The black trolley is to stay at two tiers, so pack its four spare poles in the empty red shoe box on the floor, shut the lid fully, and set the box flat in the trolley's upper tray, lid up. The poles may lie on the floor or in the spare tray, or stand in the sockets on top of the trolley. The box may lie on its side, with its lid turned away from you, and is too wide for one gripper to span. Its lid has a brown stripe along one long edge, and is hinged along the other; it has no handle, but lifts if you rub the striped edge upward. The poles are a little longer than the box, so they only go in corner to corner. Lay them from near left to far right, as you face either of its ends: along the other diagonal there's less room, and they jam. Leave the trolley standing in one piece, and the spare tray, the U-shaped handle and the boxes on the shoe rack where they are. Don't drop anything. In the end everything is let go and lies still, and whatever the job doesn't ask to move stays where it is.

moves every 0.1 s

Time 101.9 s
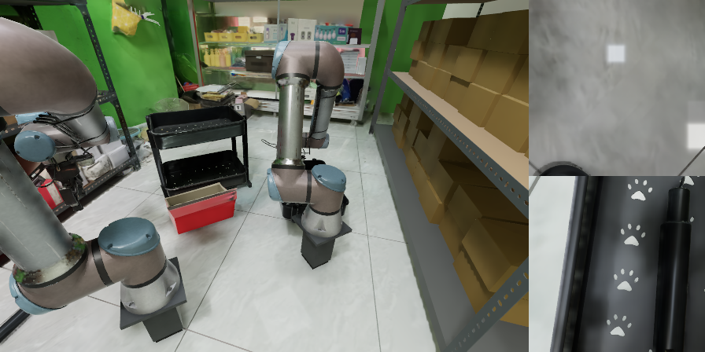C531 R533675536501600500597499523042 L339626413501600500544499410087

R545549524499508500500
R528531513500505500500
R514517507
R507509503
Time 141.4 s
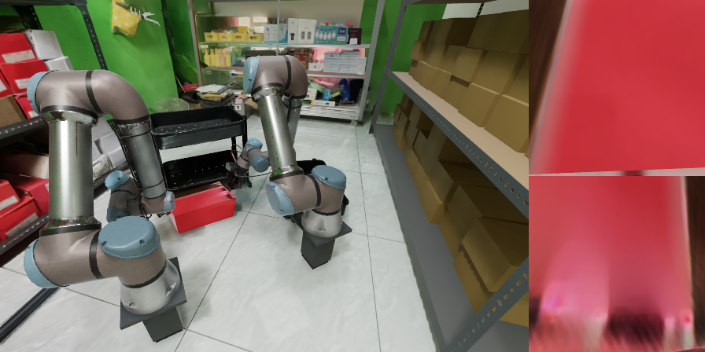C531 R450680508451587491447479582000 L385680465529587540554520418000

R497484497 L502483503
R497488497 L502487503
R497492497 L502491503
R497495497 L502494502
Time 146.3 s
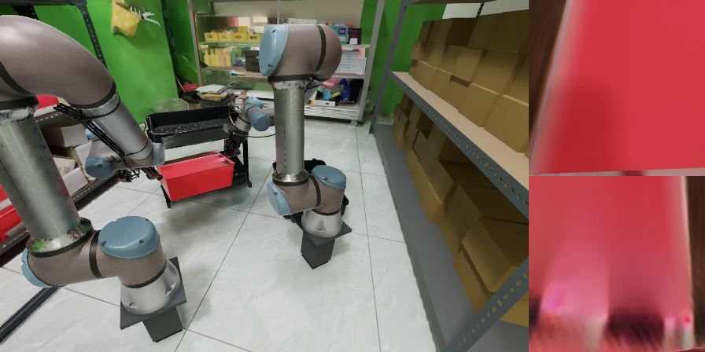C531 R451632509452587491447479582000 L386632466529587540554520418000

R499473500 L504473505
R499473500 L504472505
R499473500 L504472505
R499473500 L504472505
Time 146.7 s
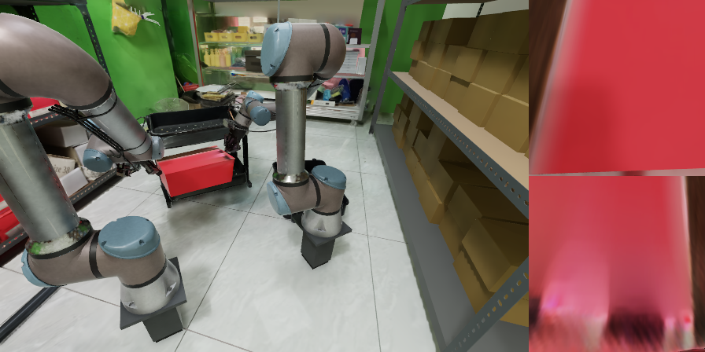C531 R451627509452587491447479582000 L387627467529587540554520418000

R499474500 L504472504
R499474500 L504472504
R500474500 L505472504
R500473500 L505472505
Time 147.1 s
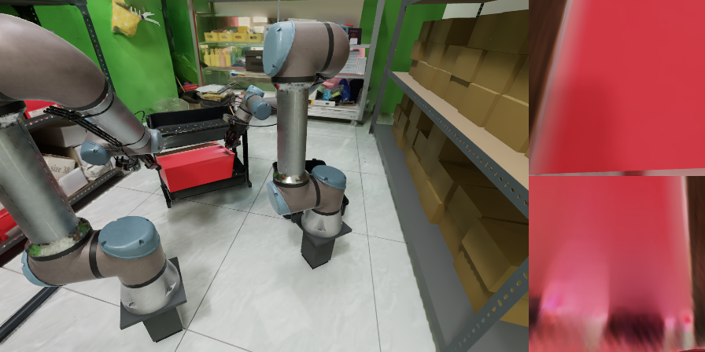C531 R452620510452587491447479582000 L387620467529587540554520418000

R500473501 L505472505
R500474501 L505473505
R499474501 L505473505
R499474500 L505473505
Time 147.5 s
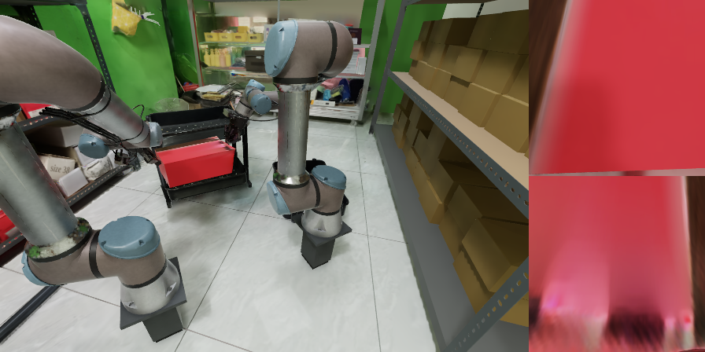C531 R452615510452587491447479582000 L388614468529587540554520418000

R499474500 L505472505
R500473500 L505472505
R500474500 L505473504
R500474500 L505473504
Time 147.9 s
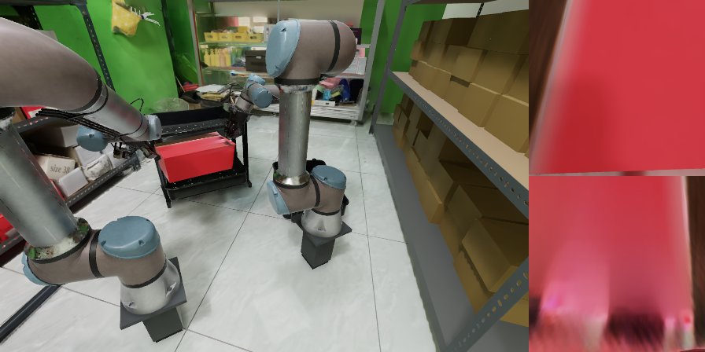C531 R453609511452587491447479582000 L389609469529587540554520418000

R500474500 L505472504
R499474501 L505472505
R499473501 L505471505
R499474501 L504473505
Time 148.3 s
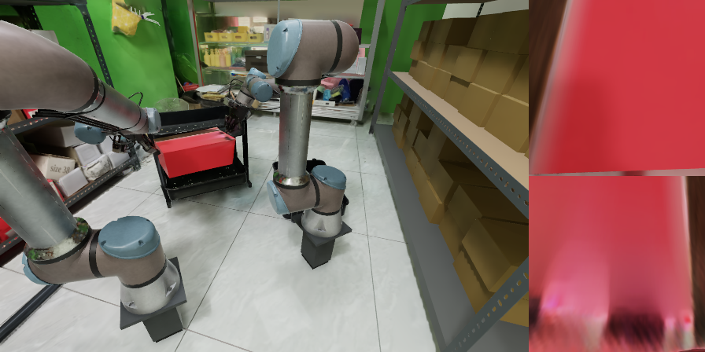C531 R454603512452587491447479582000 L389603469529587540554520418000

R499474500 L505473504
R500474500 L505473504
R500473500 L505472504
R500473500 L505472504
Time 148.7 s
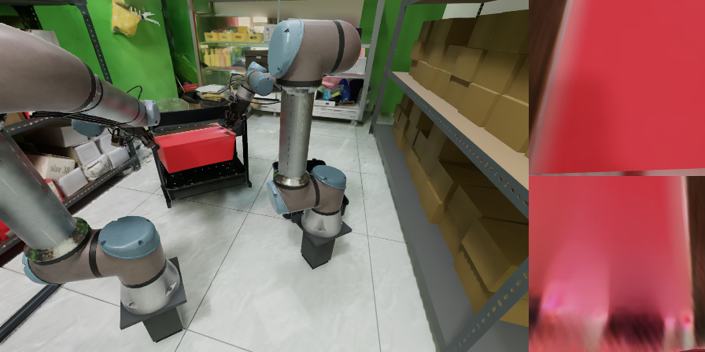C531 R454598512452587490447479582000 L390598470529587540554520418000

R500474500 L505473504
R500474500 L505473504
R500474500 L505472504
R499473500 L505472504
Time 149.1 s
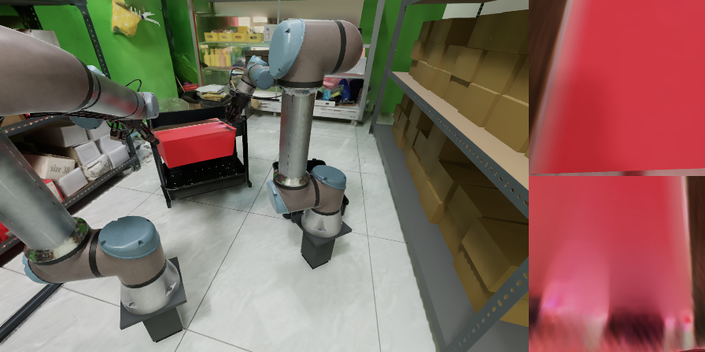C531 R455592513452587490447479582000 L391592471529587540554520418000

R499473501 L505471504
R499474500 L504473504
R499474501 L505473504
R500474501 L505473505
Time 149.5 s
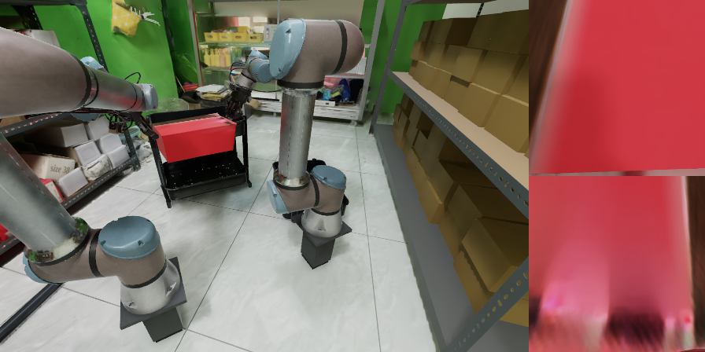C531 R455587513452587490447479582000 L391587471529587540554520418000

R500473501 L505472505
R500473501 L505472505
R499474501 L504473505
R499474502 L504473506
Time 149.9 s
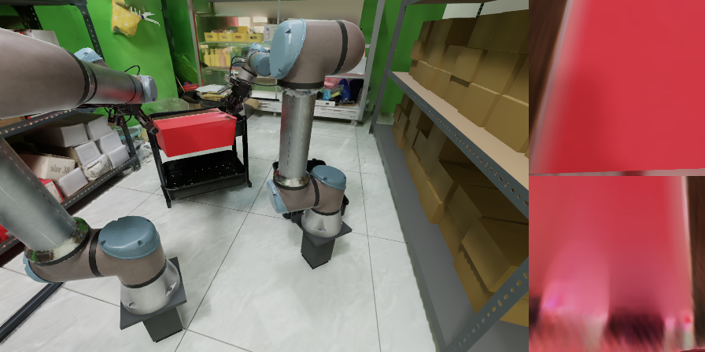C531 R456581514452587490447479582000 L392581472529587540554520418000

R499475503 L504473507
R498474505 L504473508
R498474506 L503473509
R498475506 L503474509
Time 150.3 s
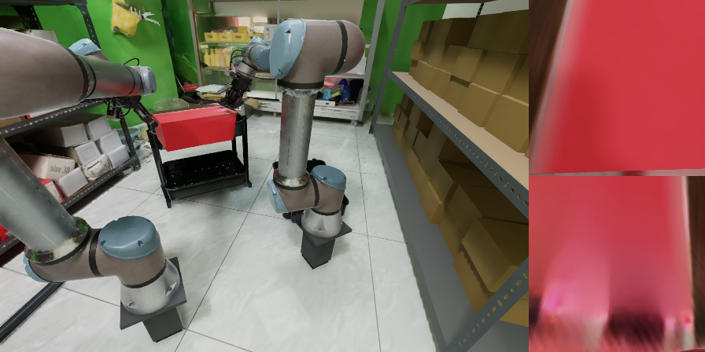C531 R456576516451587491447479582000 L392576474529587541554520418000

R497478509 L502476512
R496479511 L502478515
R496480513 L501479517
R495481515 L500480518
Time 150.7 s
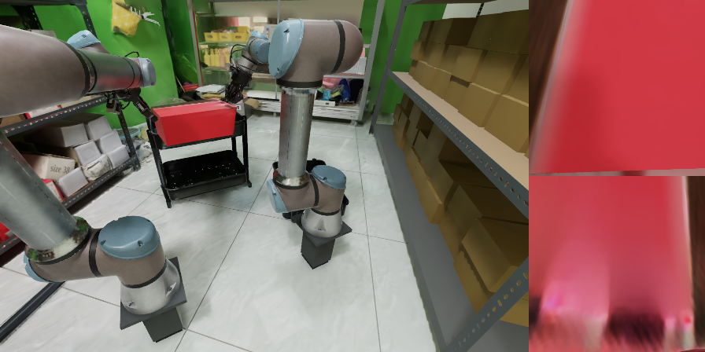C531 R456570519451587491447479582000 L392570477529587541554520418000

R495482514 L500481518
R494485516 L499484519
R493488518 L499486521
R492490519 L498489522
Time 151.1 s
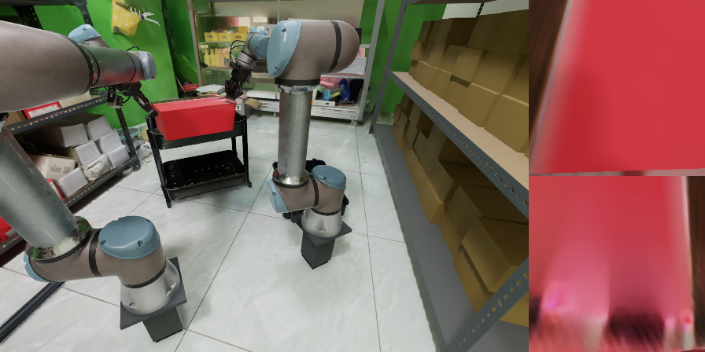C531 R456567523451587491447479582000 L391567481529587541554520418000

R492491520 L497490524
R492492519 L497491523
R492493520 L497492523
R491495520 L497494524
